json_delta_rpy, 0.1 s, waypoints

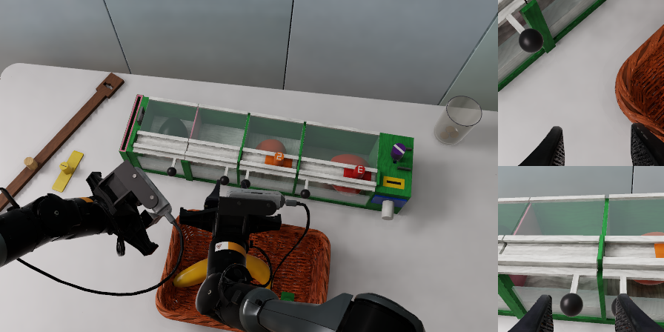R 336 36 130, 89 14 -43, 9 -99 -13, 36. L 284 172 124, 41 -36 -84, -68 -73 -1, 35. Camera 20 -35 939, 41 5 -91, 12 -99 0

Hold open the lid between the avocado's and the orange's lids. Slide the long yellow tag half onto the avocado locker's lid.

{"right": {"position": {"x": 19.5, "y": 18.6, "z": -31.3}, "rotation": {"roll": 0.5, "pitch": 0.5, "yaw": 2.0}, "grip": 0.37}, "left": {"position": {"x": 12.4, "y": 36.1, "z": -7.8}, "rotation": {"roll": -1.3, "pitch": 0.2, "yaw": 14.5}, "grip": 0.36}}
